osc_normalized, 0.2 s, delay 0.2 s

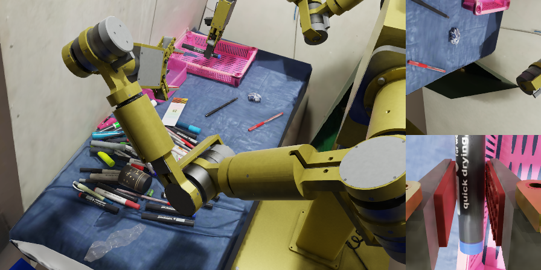R 558 -237 110, 22 28 -94, 12 -96 -25, 17. L 496 97 287, -9 -80 -60, 12 -60 79, 82. Camera 119 747 865, 29 -61 -74, -91 -43 0

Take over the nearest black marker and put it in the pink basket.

[-0.093, -0.264, -0.055, -0.129, 0.074, -0.056, 0.93, 0.000, 0.000, 0.000, 0.000, 0.000, 0.000, -1.00]
